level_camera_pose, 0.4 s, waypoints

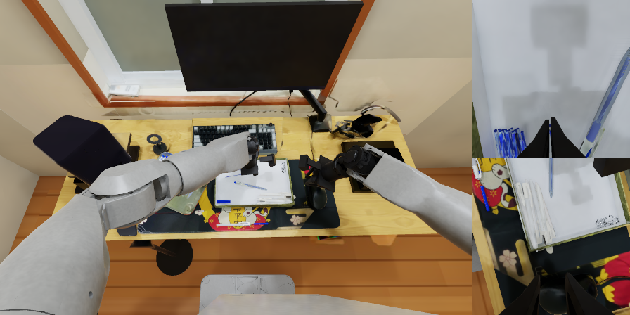R 247 745 303, -41 91 10, 24 0 97, 22. L 55 891 399, 9 100 -2, 6 -3 -100, 2. Base. Head 0 62. Camera 925, 0 89 47, 100 0 0
R562686326459591510524500597022 L514723350509600498506497400002 B500500500 E500500

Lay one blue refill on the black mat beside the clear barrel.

L511715354509600500507499400000 E500501
